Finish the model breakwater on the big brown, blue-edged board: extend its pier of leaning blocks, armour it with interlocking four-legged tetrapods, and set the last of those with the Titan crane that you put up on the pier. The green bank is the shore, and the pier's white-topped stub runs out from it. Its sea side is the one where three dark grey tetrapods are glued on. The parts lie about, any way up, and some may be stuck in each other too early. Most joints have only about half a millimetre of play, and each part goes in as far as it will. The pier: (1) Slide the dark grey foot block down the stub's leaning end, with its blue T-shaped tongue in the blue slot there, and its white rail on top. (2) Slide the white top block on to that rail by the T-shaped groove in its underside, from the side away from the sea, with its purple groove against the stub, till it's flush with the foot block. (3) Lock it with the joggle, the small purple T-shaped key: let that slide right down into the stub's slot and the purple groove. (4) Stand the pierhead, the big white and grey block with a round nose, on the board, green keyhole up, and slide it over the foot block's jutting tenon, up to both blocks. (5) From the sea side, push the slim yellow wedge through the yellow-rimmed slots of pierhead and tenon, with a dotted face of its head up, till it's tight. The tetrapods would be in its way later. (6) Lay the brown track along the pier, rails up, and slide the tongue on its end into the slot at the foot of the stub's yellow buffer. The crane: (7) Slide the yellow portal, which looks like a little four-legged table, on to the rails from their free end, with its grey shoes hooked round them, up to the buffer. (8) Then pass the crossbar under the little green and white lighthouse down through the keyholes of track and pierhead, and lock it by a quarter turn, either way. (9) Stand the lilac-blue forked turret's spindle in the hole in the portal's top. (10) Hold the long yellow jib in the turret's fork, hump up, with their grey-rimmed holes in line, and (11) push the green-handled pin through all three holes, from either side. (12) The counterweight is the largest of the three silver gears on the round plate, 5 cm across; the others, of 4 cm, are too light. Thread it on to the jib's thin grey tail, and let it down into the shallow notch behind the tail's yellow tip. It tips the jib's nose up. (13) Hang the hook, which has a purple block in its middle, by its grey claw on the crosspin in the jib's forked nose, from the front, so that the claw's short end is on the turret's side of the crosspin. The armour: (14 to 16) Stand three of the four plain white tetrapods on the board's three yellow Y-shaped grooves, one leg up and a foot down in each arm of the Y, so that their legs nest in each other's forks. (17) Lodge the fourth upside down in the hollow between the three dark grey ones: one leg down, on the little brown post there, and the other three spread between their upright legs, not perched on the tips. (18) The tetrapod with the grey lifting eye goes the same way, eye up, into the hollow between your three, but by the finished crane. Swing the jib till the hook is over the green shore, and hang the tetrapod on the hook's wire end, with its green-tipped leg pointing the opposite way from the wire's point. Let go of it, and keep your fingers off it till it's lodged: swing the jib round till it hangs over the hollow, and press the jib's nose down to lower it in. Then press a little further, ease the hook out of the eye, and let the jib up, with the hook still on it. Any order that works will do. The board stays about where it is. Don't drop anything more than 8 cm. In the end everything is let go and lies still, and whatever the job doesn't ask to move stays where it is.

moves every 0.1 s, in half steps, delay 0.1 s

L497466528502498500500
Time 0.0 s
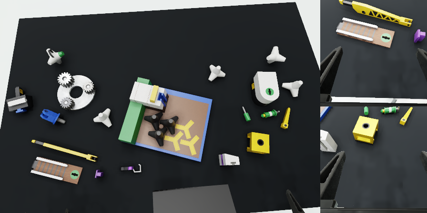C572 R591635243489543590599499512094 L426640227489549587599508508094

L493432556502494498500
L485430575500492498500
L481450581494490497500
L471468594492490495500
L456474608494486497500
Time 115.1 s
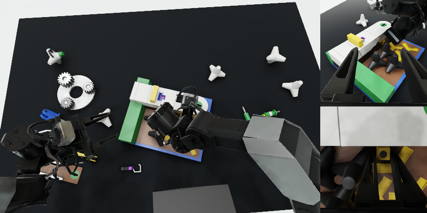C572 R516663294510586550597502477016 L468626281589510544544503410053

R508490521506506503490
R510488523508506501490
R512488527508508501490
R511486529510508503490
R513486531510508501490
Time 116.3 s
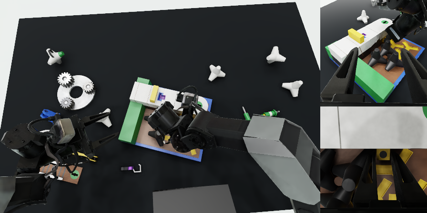C572 R516663295509586551597503477024 L465630283586516548550491414053

L423548551436458500500
R497474484 L412546542434452500500
R493446465 L407544532432448498500
R518424474498498502500 L404538513432446498507
R549418488494498503500 L403532501434446498507
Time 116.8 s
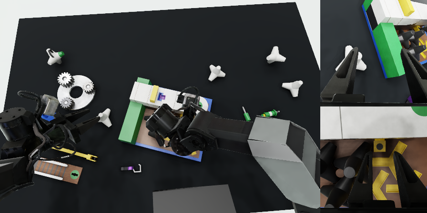C572 R516655290510586550598501478024 L444644292563551559577448463056

R599434519493502507500 L405528483436444498506
R623454535493502509500 L408526474438442498500
R644462533497504510500 L414528456438442498500
R643458521501500510500 L416530446438440498500
R641454499507496511500 L422528433438438500506
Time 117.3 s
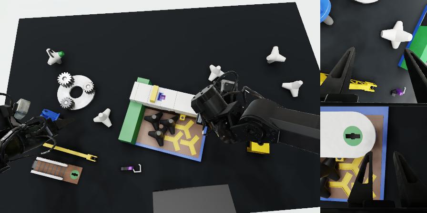C572 R547645296503589545598506481024 L420653281533584543573448546062

R642452487511496511500 L426524425438440500506
R638450464517494508500 L437514414438438500505
R633448452524492506500 L442504408440438501500
R617452430530488503500 L458494414446446501500
R610454420536486497500 L465490421451450504500
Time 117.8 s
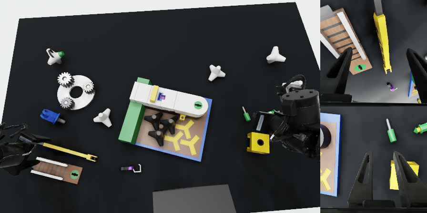C572 R575637289495582557599512492024 L406655261519598510538483591068

R582464413535484491500 L483506448468468503500
R566472418533490487500 L495526469482482500500
R536484431527488490500 L503530484492492499500
R529490446523492490500 L505526490
R515494463515494493500 L504514496
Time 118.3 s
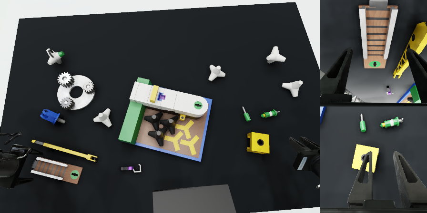C572 R588632272492566574600503508024 L404659254517598498522498598068

R510500475509498495500 L502506498
R503500486
R501502492
R500502496
R498504498
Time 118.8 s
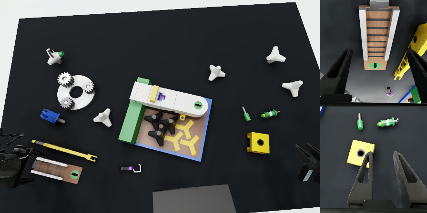C572 R590631269493563577600500508024 L404659254517598497522499597068

R500504498
R500504498
R498506496
R498506496
R500506498
R498504498
R498504498
R500504498
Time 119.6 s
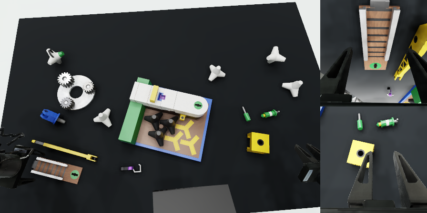C572 R590631269494563577600500508024 L404659253517598497522499597068

R498504498
R500504498
R500504498
R498504498
R498504498
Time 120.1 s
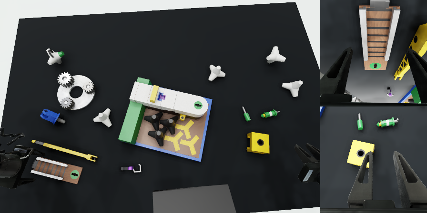C572 R590631269493563577600500508024 L404659253517598497522499597068

R500504498
R498504498
R500504498
R498504498
R498504498
R500504498
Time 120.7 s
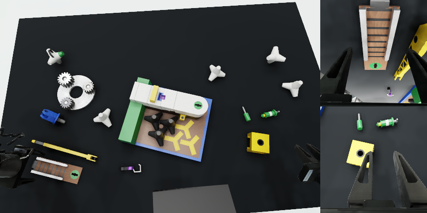C572 R590631269493563577600500508024 L404659253517598497522499597068

R498504498
R500504498
R498504498
R498504498
R500504498
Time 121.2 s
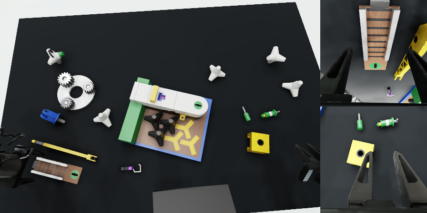C572 R590631269494563577600500508024 L404659253517598497522499597068

R498504498 L504520498
R500504498 L508540497
R498504498 L513544493
R498504498 L510540495
R500504498 L506528497
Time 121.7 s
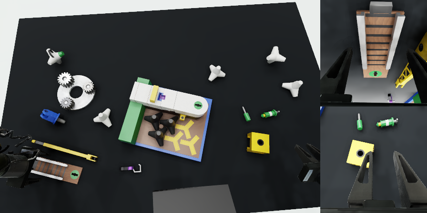C572 R590631269494563577600500508024 L406667253517599498522498598068

R498504498 L504522496
R500504498 L502512498
R498504498 L502504498
R498504498 L500500500498500500460
R500504498 L500500500500500500460
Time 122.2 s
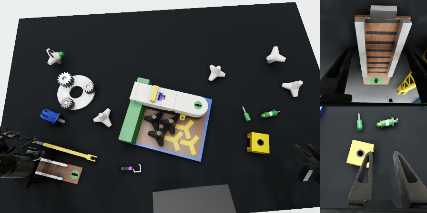C572 R590631269493563577600500508024 L406670253517598497522499598053

R498504498 L500500500500500500460
R498504498 L500498500500500500460
R498504498 L500498502500500500460
R498504498 L500498502500500500460
R500504498
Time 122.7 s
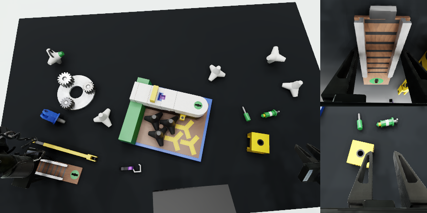C572 R590631269494563577600500508024 L406670253517598497522499598051

R500504498
R500504498
R500504498
R498504498
R498504498
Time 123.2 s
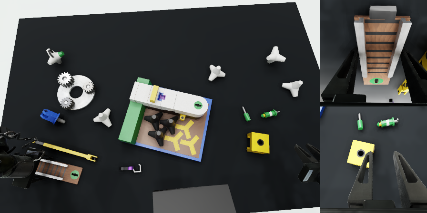C572 R590631269494563577600500508024 L406670253517598497522500598051

R498504498
R500504498
hold
R500504498
R500504498
R500504498
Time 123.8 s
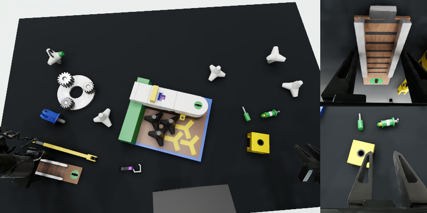C572 R590631269493563577600500508024 L406670253517598497522499598051

R500504498
R500504498
R500504498
R500504498
R498504498
R500504498
R498504498
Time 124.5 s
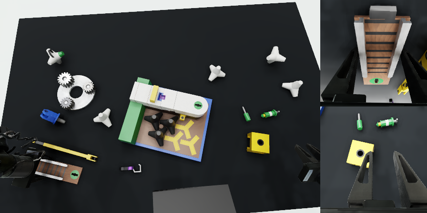C572 R590631269493563577600500508024 L406670253517598497522499598051

R498504498
R500504498
R500504498
R500504498
R500504498
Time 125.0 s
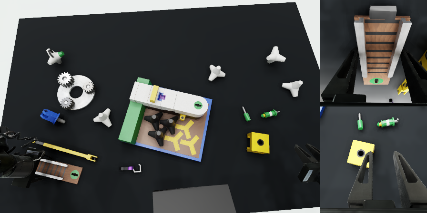C572 R590631269493563577600500508024 L406670253517598497522499598051

R500504498
R476494518496484498500 L500470502
R455482536494466495500 L502438504
R423474553494448495505 L526438547
R408478558492438495505 L550450587504500504490
R389482554490430495513 L581462600504504502490
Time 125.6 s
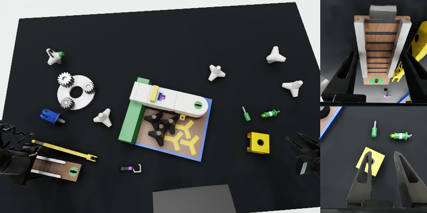C572 R576626277470565570591496542028 L411659260517598495519501598051

R387484552493430493511 L594466595504502502490
R376484541496428498517 L605466582506502499490
R375488533498430500512 L610462574508502497490
R372490519502430500517 L615458561509500495490
R371490508504430502512 L620458553510498495490
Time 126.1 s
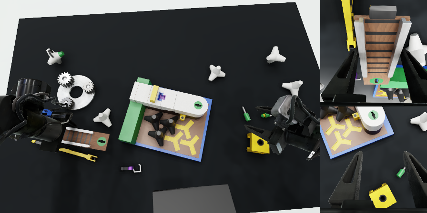C572 R544618285435565539544490589057 L439649280517599501515496599051

R370490494506432505515 L625462541509498493490
R373492487508436505510 L631466534509498489490
R389500480506446505505 L633468522509496487490
R403506481503456506500 L633466512509494487490
R427520487500474502500 L632460502509494485490
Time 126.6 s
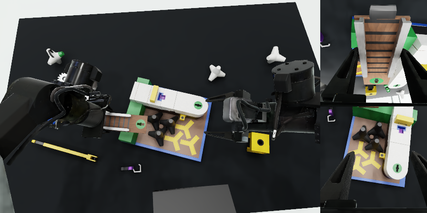C572 R520614282420559511501483599069 L467640286524597509507489599051

R444532495498490500500 L631456494510494483490
R464530499 L616458486507496485490
R478522498 L600460485505496484490
R488516495 L576468485503496486490
R494510495 L558476485501498490490
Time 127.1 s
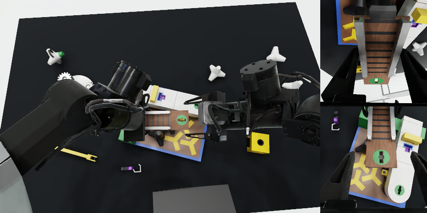C572 R512618282419559508497483598069 L493630283535592516499484599051

R496508496 L537484489501498494490
R498506496 L527490494
R498506496 L512496497
R498506496 L506500501
R498506496
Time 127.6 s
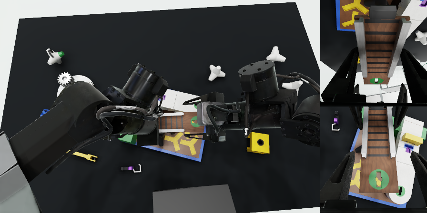C572 R512618282419559508497483598069 L499628282538591516497484599051

R498506496
R498506498
R498504498
hold
hold
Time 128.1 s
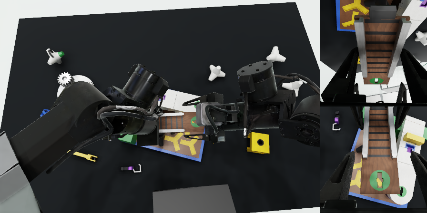C572 R512619282420559507497484599069 L499628282538591516497484599051

hold
R486510499498500500500
R474520498496500500500
R468526499
R470528499
R474522502
R478518500
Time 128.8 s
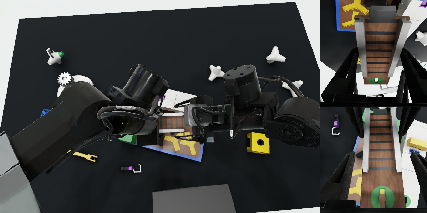C572 R505624282420559506497485599069 L499628282538591516497484599051

R484514501
R488510503
R494506501
R496502502
R498498502500500500460
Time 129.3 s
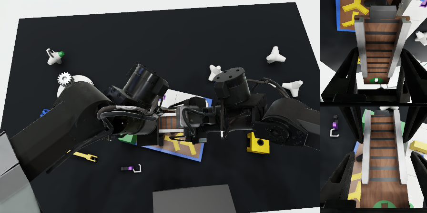C572 R503626282420560506496486599062 L499628282538591516497484599051

R500498502500500500460
R500498502500500500460
R500498502500500500460
R500498502500500500460
R500498502500500500460
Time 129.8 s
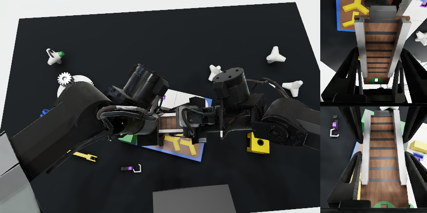C572 R503626282420560506496486599052 L499628282538591516497484599051

hold
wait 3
L500500500502500498514
L500500500502500498513
L500500500500500500510
L498498496
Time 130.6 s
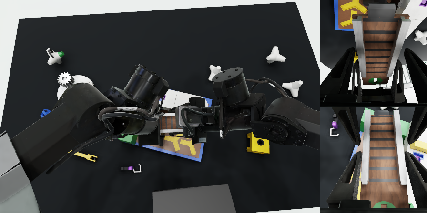C572 R503626282421561506496486599052 L499628282538591517497483598063

hold
L498500496
L498500496
hold
L489478493
L481456488
L481444490
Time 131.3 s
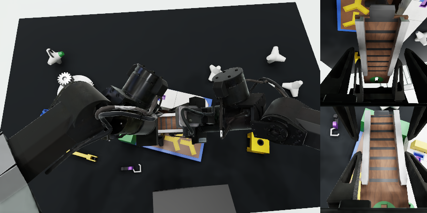C572 R503626282421560505496486599052 L497625281537592516498484599063

L481444492
L488468495
L498488498
hold
L500504496
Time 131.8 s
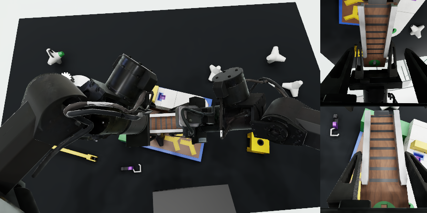C572 R503626282420560506496486599052 L495617280538591517497482598063

L500504498
hold
R506516527495508508490 L497502514509514491500
R513534553491518513490 L495502530520530484500
R535564579487526515490 L478500546534540481500
R547578583484526519490 L471490554546546478500
R557578575487526515490 L459488551556544481500
R559570562489520513490 L454484544562542483500
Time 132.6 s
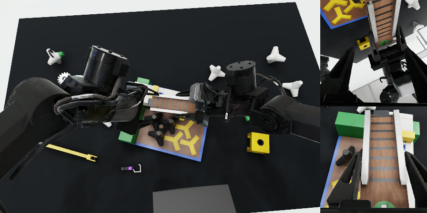C572 R511636300413546517517496598052 L493617291561574526529448580063

R539562536493512507490 L447482529565540490500
R520562520496508502490 L444482523569536494500
R502548500 L450492516572534499500
R498540496 L457502514572532502500
R500522496 L467522507572530506500
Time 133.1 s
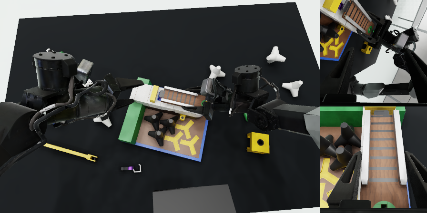C572 R515646305412542521523499597052 L483614298577549541546413517063

R502512498 L473536508570526508500
R502506498 L476546496567524512500
R502504498 L475546490569522514500
R502504498 L474544476569522516500
R502504498 L471542467571522518500
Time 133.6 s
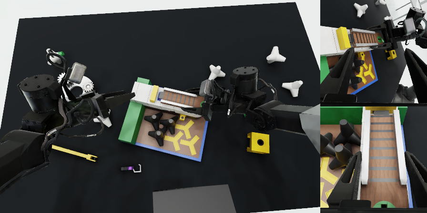C572 R515647305412542521523499597052 L476620297584524548551436443063

R502504498 L470536455570520520500
R502504498 L471534447568518520500
R502504498 L475526444558516519500
R502504498 L479522448551512517500
R502504498 L484514456539508514500
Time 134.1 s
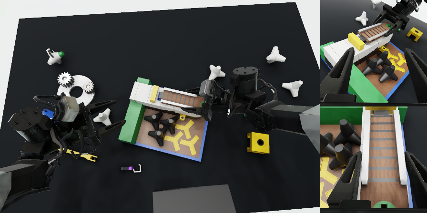C572 R515647305412542521523499597052 L471625287588512546547485413063

L487512463529506511500
L492508473518506506500
L494506481512504505500
L497506492
L498504496
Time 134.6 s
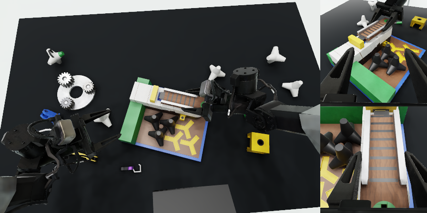C572 R515648305412543521523500597052 L469626281589510545544503411063

L498502496
L498502496
L500502496
L500502496
L500502496
L500502496
L500502496
L500502496
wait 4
R500506500500500502490
R500510500
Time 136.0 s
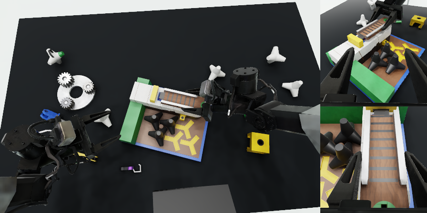C572 R515648305412542521523499597052 L469626281589510544544503410063

R500512498
R496508500
R492506501
R490506503
R490504503
